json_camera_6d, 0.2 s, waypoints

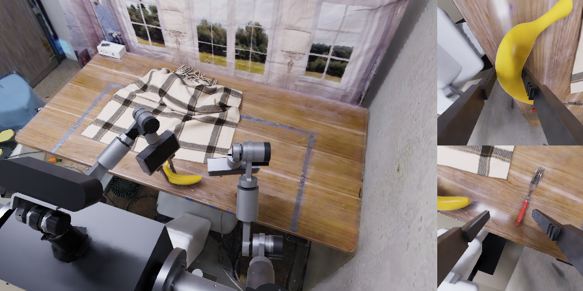R 47 104 1103, 0 29 96, 100 -7 2, 68. L -187 119 1191, 21 71 67, 61 -63 48, 34. Camera 1067, 0 -60 -80
{"right": {"position": [0.047, 0.104, 1.103], "rotation": [-0.068, -0.956, 0.285, 0.998, -0.066, 0.018], "gripper": 0.068}, "left": {"position": [-0.187, 0.119, 1.191], "rotation": [-0.762, -0.308, 0.570, 0.612, -0.630, 0.478], "gripper": 0.034}}

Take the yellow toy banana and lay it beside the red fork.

{"right": {"position": [0.027, 0.093, 1.091], "rotation": [-0.327, -0.919, 0.219, 0.936, -0.284, 0.206], "gripper": 0.068}, "left": {"position": [-0.178, 0.103, 1.171], "rotation": [-0.717, -0.347, 0.605, 0.667, -0.594, 0.449], "gripper": 0.000}}
